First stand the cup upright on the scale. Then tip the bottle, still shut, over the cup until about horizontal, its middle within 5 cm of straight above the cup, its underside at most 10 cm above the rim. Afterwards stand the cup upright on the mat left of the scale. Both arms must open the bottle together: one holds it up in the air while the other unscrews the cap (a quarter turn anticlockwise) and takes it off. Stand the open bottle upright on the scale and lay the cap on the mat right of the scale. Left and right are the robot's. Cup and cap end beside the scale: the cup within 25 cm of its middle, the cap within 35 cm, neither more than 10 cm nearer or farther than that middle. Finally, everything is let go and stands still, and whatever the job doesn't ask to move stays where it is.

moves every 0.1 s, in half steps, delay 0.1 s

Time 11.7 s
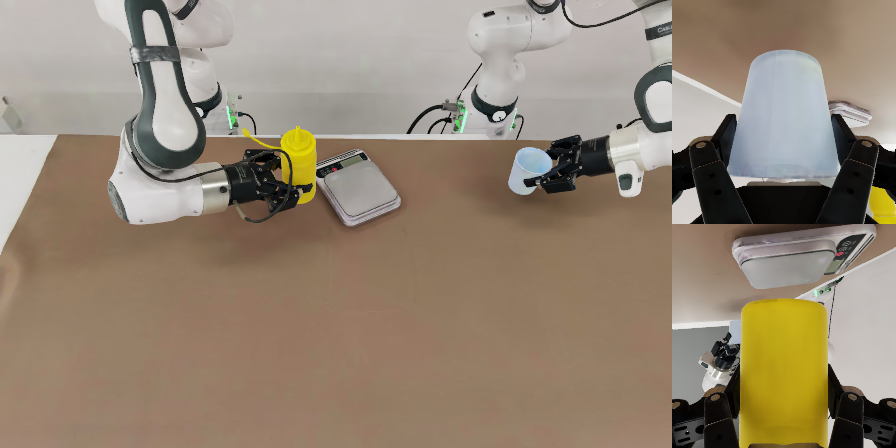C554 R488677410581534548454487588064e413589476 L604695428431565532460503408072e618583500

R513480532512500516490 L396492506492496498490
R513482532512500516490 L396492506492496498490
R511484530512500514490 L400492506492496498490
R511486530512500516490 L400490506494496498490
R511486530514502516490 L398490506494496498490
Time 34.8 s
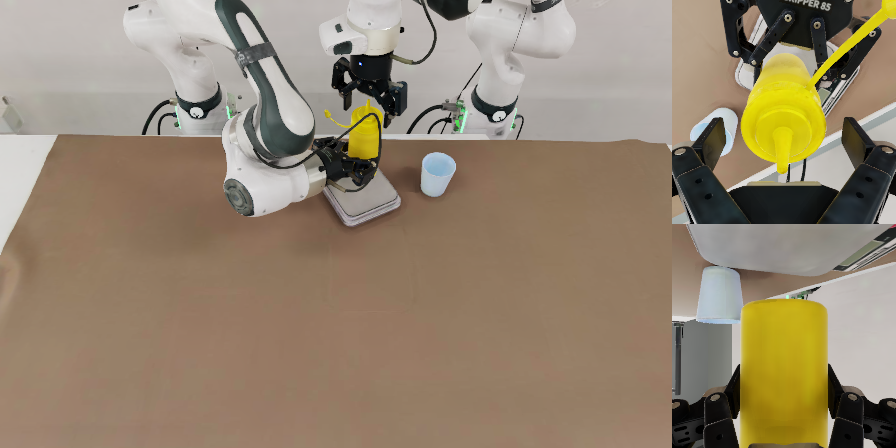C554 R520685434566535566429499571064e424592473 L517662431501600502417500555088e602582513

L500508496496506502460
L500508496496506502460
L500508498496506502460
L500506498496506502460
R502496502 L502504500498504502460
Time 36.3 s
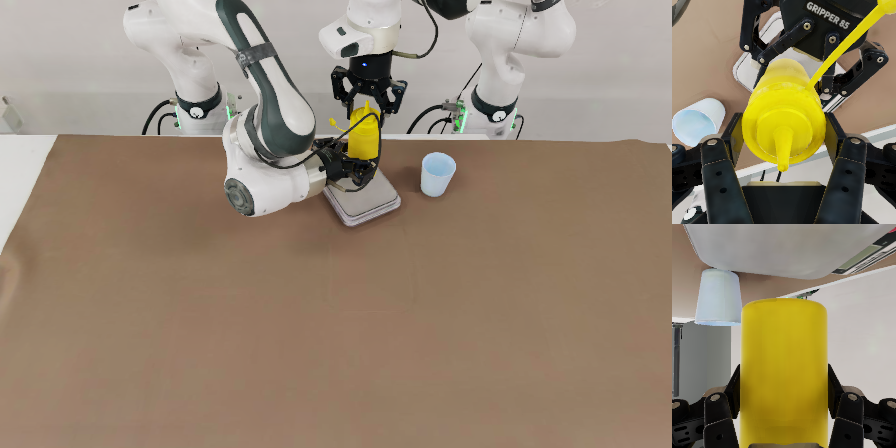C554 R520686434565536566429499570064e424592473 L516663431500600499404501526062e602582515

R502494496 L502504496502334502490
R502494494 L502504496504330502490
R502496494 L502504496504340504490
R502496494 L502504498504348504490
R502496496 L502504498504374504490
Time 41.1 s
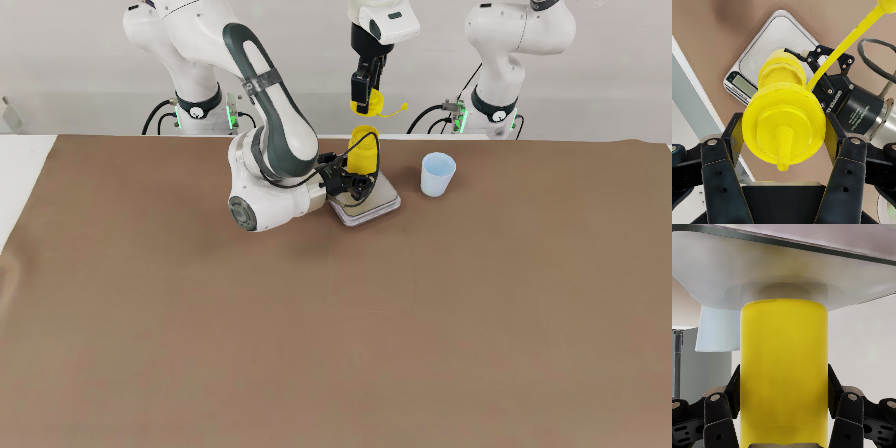C554 R520697434566536566429500571067e425597467 L516651431500600501465501406062e600582516

R502506498500502500518
R502506498500502500506
R502506498
R500504498
R500504500
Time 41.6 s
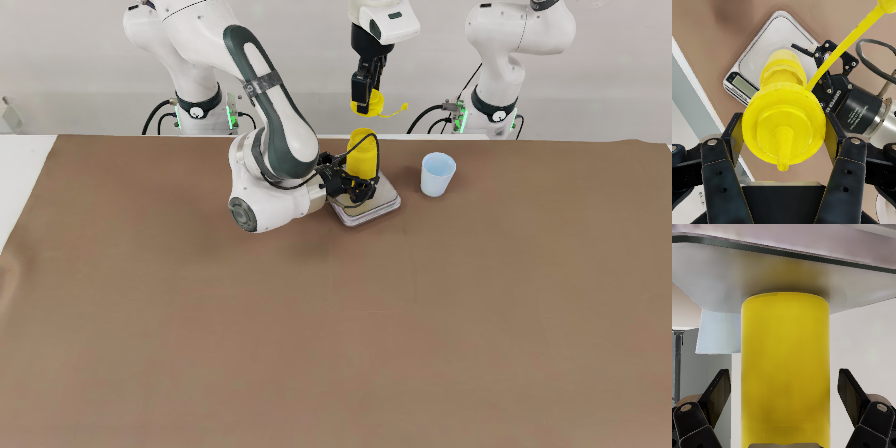C554 R520698434566536566429500571088e425597467 L517651430500600501465501406062e600582516

hold
hold
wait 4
R492488490 L472500501
R482478480 L442500503
R477468472 L416500502
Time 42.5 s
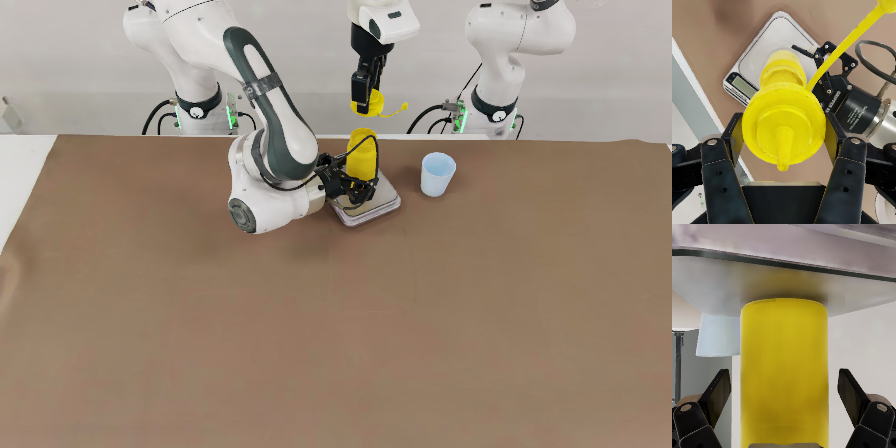C554 R519699434566536566430500571088e425597466 L516651431501600500466500406062e600582515

R465454463 L392502500
R457440457 L380504492
R451436457 L380508488506500506490
R437434455 L380514486508500506490
R429434455502494504500 L380518486508500506490
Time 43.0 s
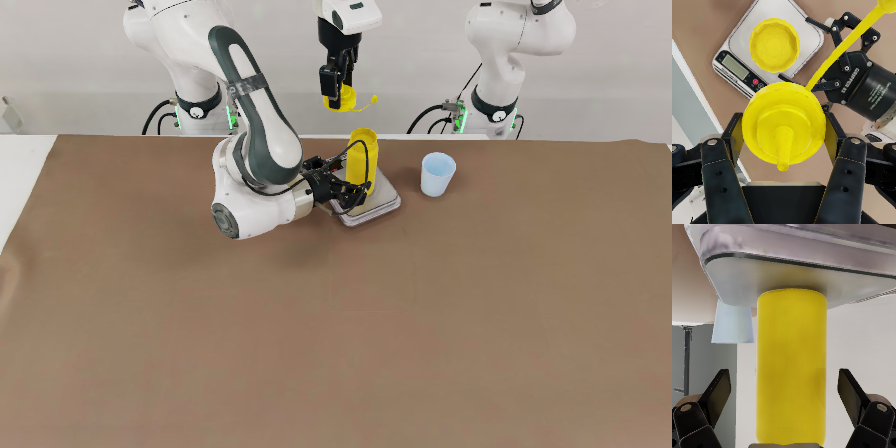C554 R515695427568535564431501573088e424597466 L504651433502600496466498406062e597583509

R427436455502494504500 L384520488508502504490
R419440455502496506500 L386528490508502504490
R415446456502496506500 L390536492510500504490
R411450460504496506500 L394542492510500504490
R407454462504496506500 L404556492510500504490
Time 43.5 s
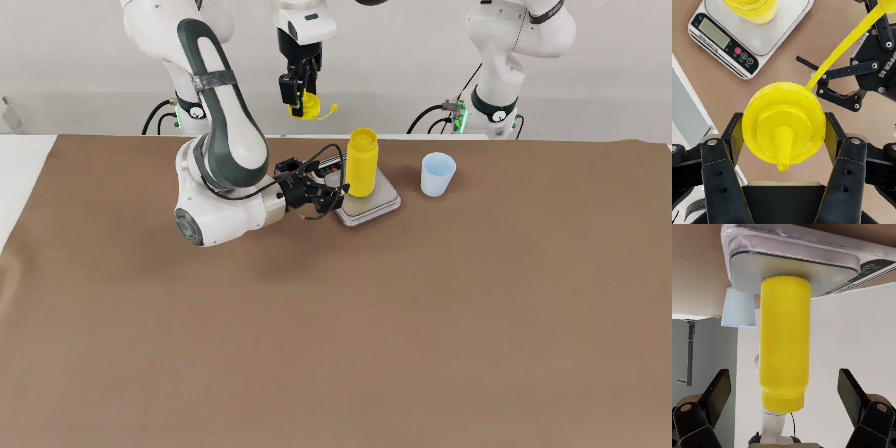C554 R502686418568534564431503572088e419596466 L485657433502600496465497406062e589588492

R405456464504496506500 L412566490510500504490
R409462466502496506500 L424568491508498504490
R409462466502496506500 L434576487508498506490
R407462466502494506500 L444582485506498506490
R411464466502494506500 L452582483504498506490
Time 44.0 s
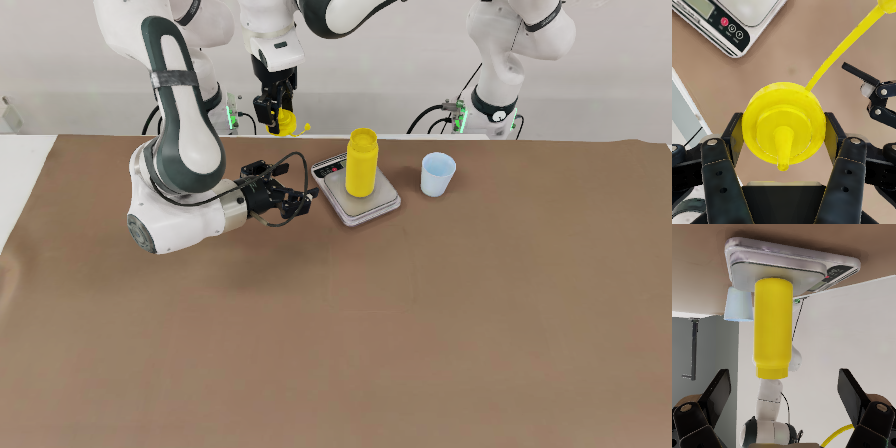C554 R486681410569534564431502573088e414596465 L473669434503600498465499406062e582595483

R409466464502494506500 L462586483504498506490
R409468462502494504500 L470592487504498506490
R407470460504494504500 L478598490504498506490
R403472458504494504500 L482602490
R407476458504494502500 L484598490
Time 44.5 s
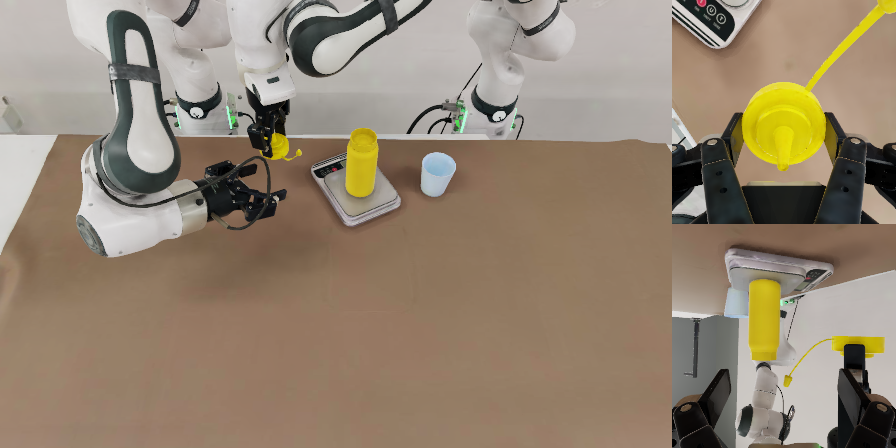C554 R471675404569536564432502573088e410597464 L469686434502600499465500406062e578599478

R407476458504494502500 L484596490
R407476458504492502500 L484596490
R403474458502492504500 L484596490
R401472456502492504500 L484598492
R401472456502492504500 L484596492
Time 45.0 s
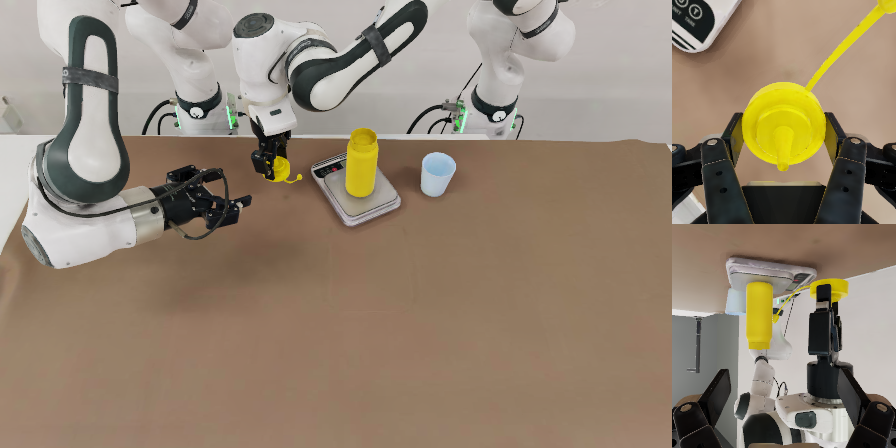C554 R456671397569535564432501573088e405600460 L469703433502600499465500406062e575603474

R407476460502492502500 L484598492
R415478462502494504500 L484600490
R436486475504494504500 L484574490
R458492485504494504500 L486548490
R474494496504492504500 L486522490
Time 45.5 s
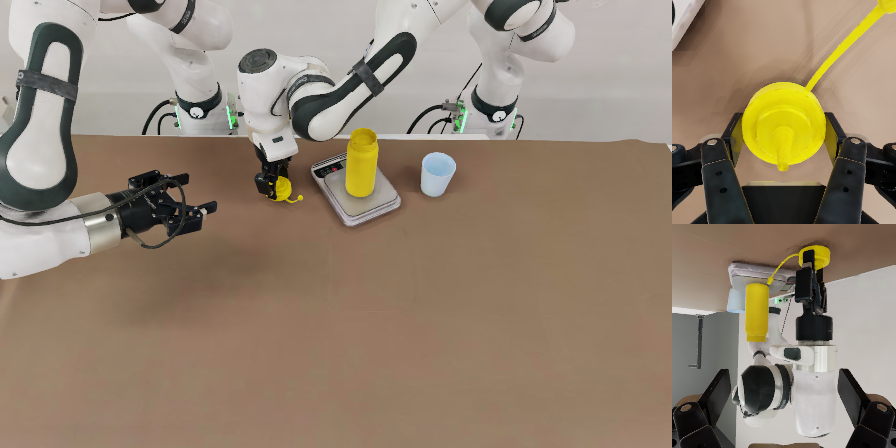C554 R443668390569535563432502573088e401605455 L468719434502600500464501407062e572608471

R482496500504492506500 L486506488500498504526
R482494502504494506500 L488504488500498504526
R484494502502494506500 L488506488500498504526
R488494502502496504500 L488506490500496504520
R492496500 L490506492502498504507
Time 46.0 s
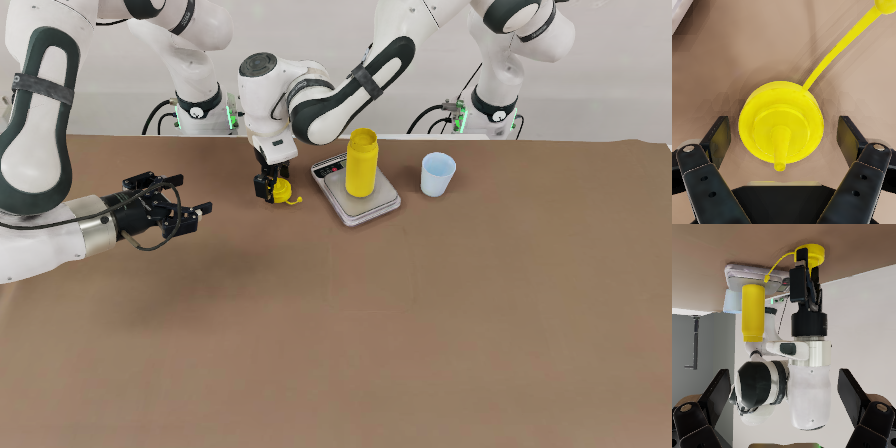C554 R441667390567535565430501571088e400607454 L468720433501600499465500406085e572609470

R494498500 L492506494
L494502496
L496500498
hold
hold
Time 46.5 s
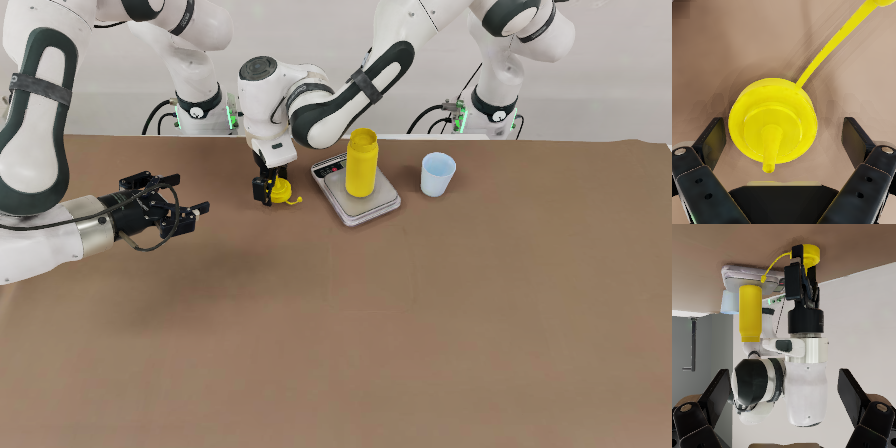C554 R440667390566535566429500571088e399607453 L466721432500600500466500406088e571610469

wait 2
L502484502
L502472502
L504442502
L508418504
L514416506
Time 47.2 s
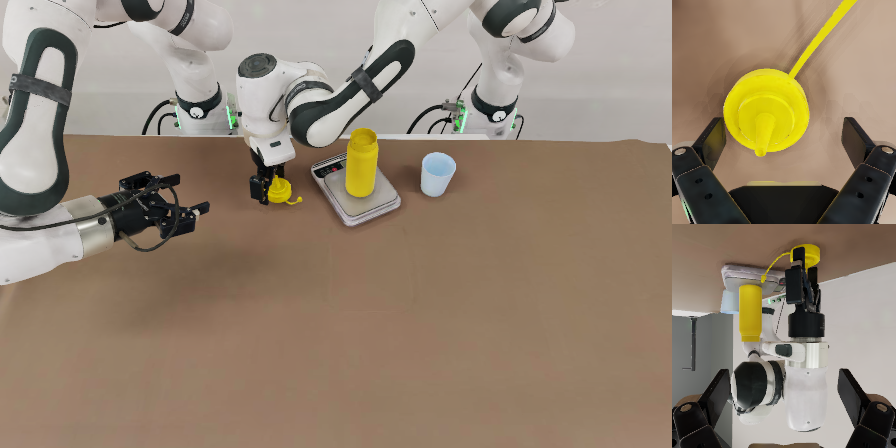C554 R440667390566535566429500571088e399607453 L465718431498600500466499406088e572610469

L518402514
L520396522e517452546
L520390526504502496500e519450550
L520410524502502496500
L517412534502502494500
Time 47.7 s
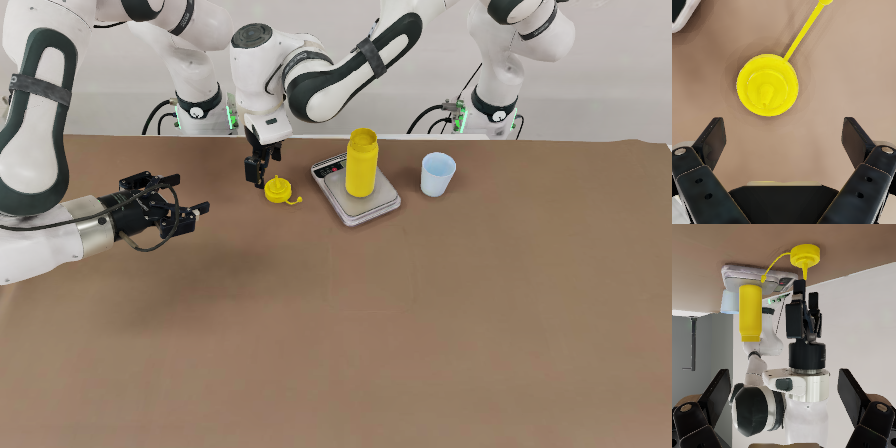C554 R440667390566535566429500571088e399607453 L464703431498600499467498406088e574605473

L515412546502504494500
L513406556504504496500
L511420550504504496500
L513422556504504496500
L513430558504504496500
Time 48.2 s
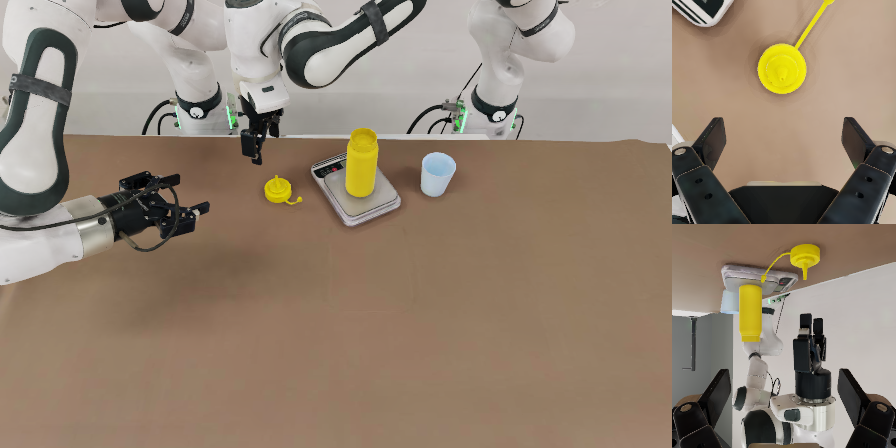C554 R440667390566535566429500571088e399607453 L464689436499600498467498406088e576601478

L513436562
L513440558
L515448552
L515456548
L515462544
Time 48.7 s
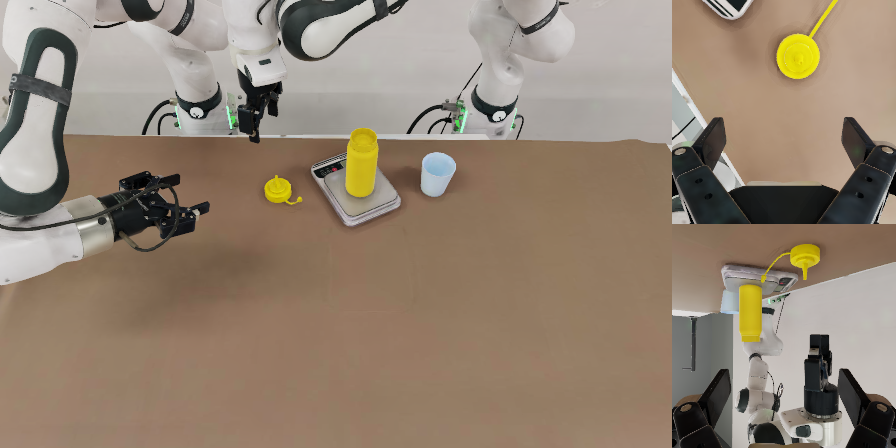C554 R440667390566535566429500571088e399607453 L463680442499600498465498406088e577598482

L515468540
L513470538
L513470538
L513470538
L515470538
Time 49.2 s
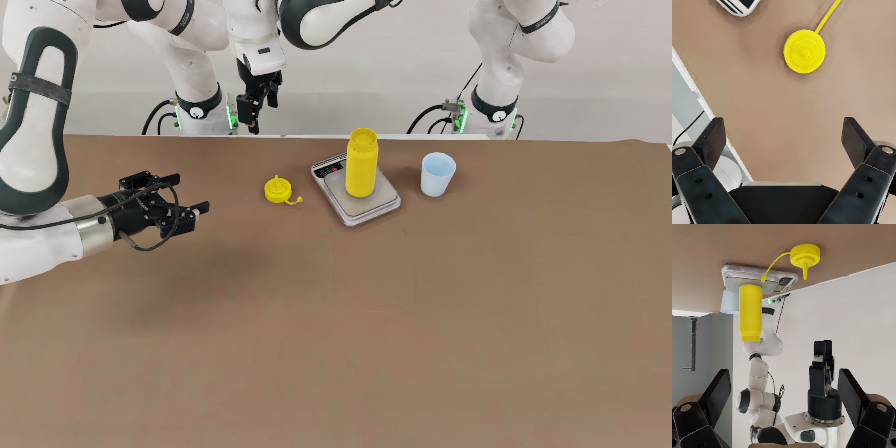C554 R440667390566535566429500571088e399607454 L463677445499600498464498407088e577597484

L515474534
L515478532504496498500
L515482528504496498500
L518484526504496496500
L518484526504496496500
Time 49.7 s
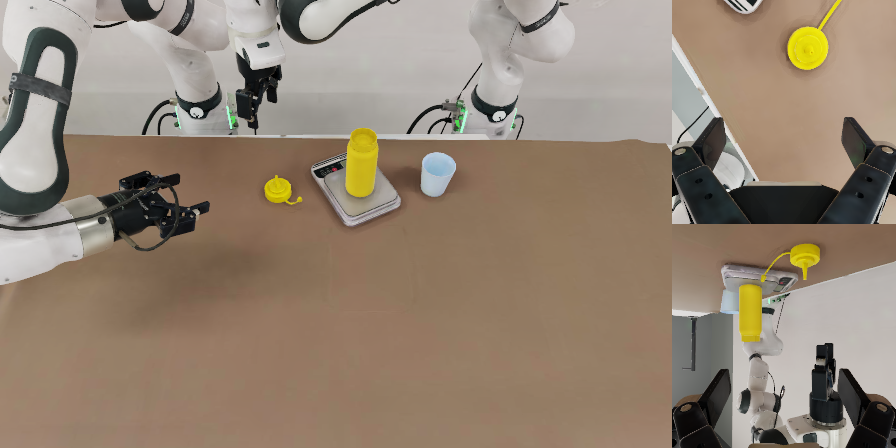C554 R440667390566535566429500571088e399607454 L463675446499600499464498407088e578596485

L518484526504496496500
L514486520
L512490512
L510498504
L508504500
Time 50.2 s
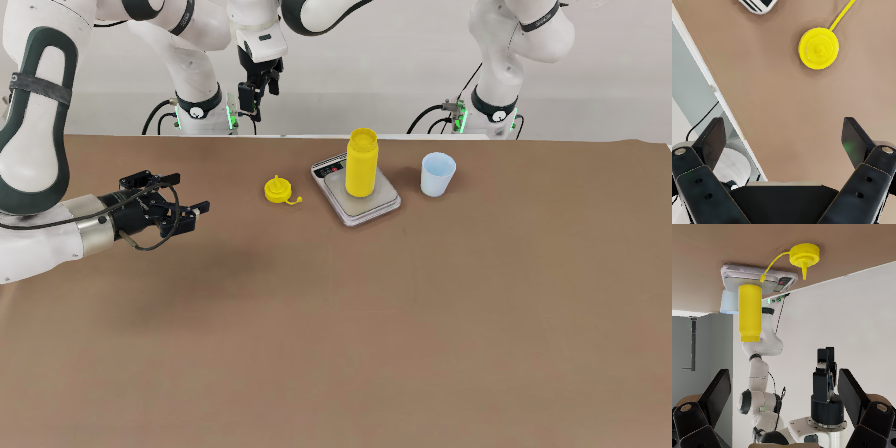C554 R440667390566535566429500571088e399607454 L464673450500600501465500406088e578595486

L504508498
L502508500
L498504500
hold
L496500500
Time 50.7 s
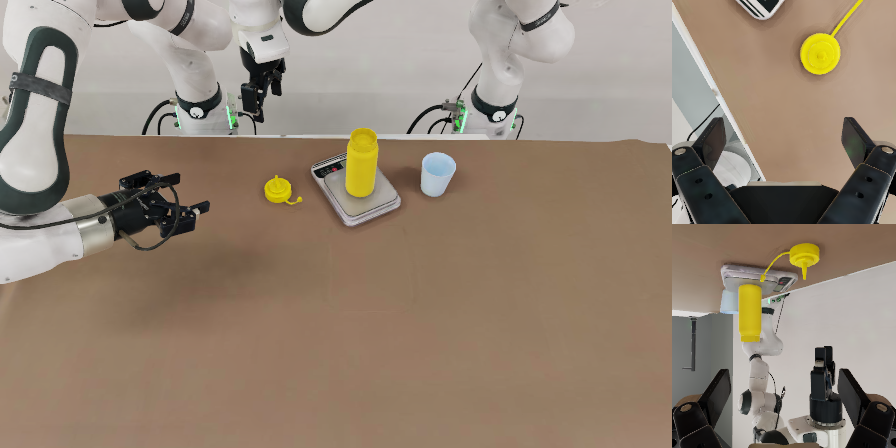C554 R440667390566535566429500571088e399607454 L466673450501600501466501406088e578595487

L496500500
L496500500
L496500500
L496500500
hold
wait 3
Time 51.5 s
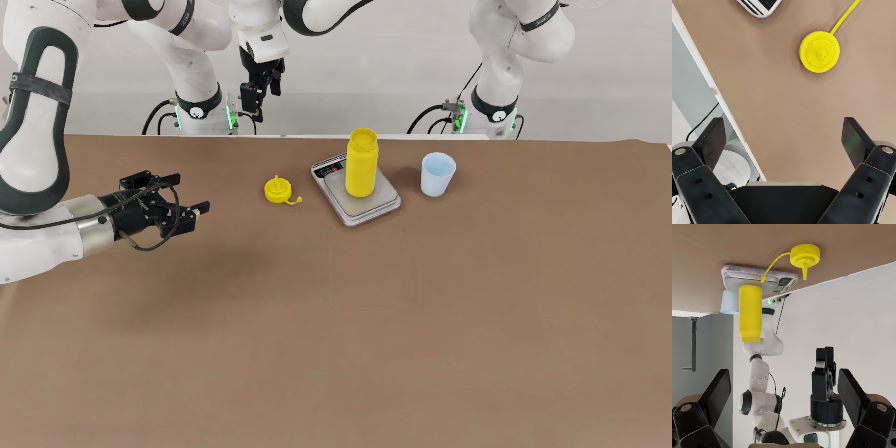C554 R440667390566535566430500571088e399607454 L465673450500600500466500406088e578595487

hold
hold
hold
hold
hold
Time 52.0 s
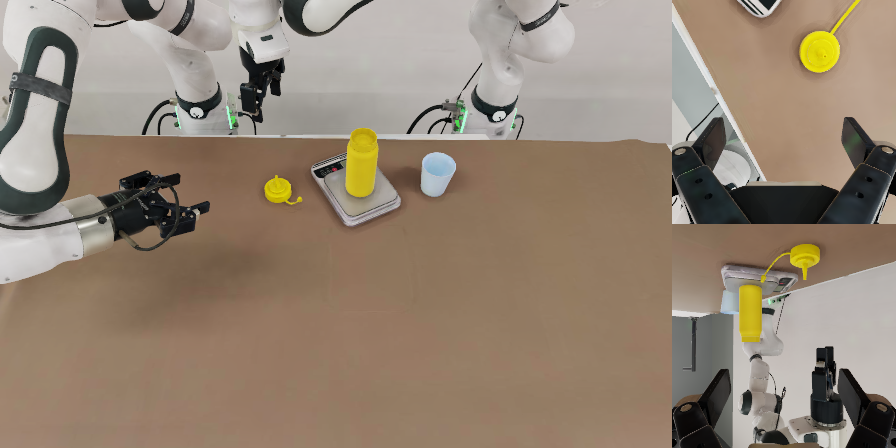C554 R440667390566535566430500571088e399607454 L465674450500600500466500406088e578595487

hold
hold
hold
hold
hold
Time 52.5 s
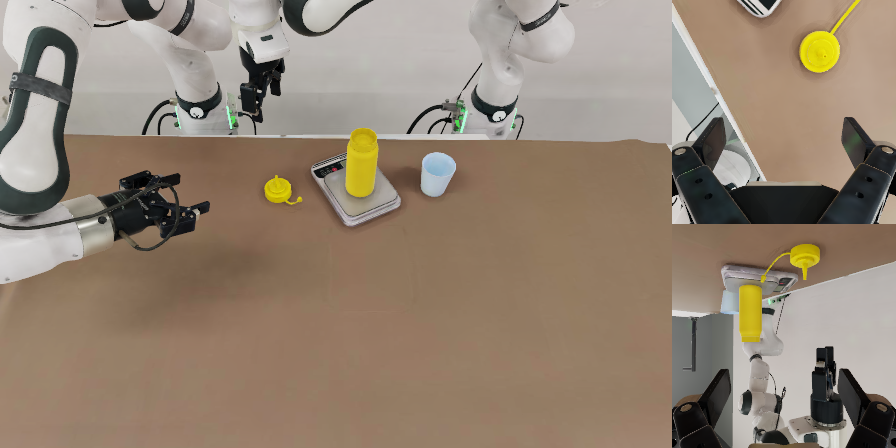C554 R440667390566535566430500571088e399607454 L465674450500600500466500406088e578595487

done
